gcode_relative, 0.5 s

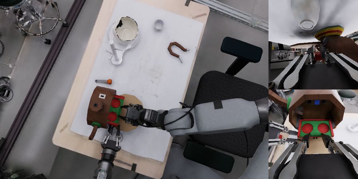R 455 -216 126, 65 30 -70, 43 -90 0, 41. L 433 -149 73, 38 -80 -47, 91 42 3, 19. Camera 399 -233 1037, 8 -11 -99, -78 -62 1

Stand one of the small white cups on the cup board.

T1 G91 G1 X0.0 Y0.0 Z0.0 A0.0 B0.0 C0.0 S41.7
T2 G91 G1 X-11.2 Y22.2 Z27.1 A0.0 B0.0 C0.0 S23.8
